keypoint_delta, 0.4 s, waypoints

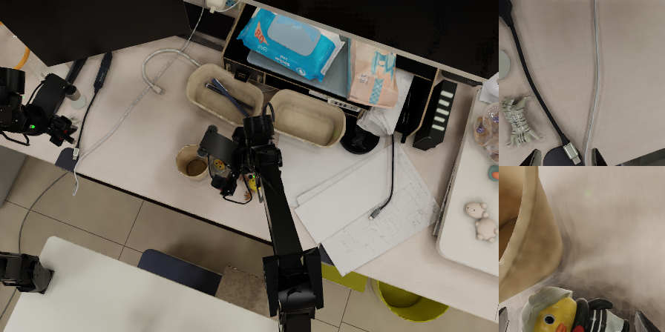R -63 1022 248, -55 82 16, 39 7 92, 80. L -402 933 311, 29 93 23, 83 -12 -55, 34. Camera 1044, 0 97 23, 100 0 0

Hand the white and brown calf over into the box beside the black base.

R500503502496498496503501503 L502489463580433517602435552
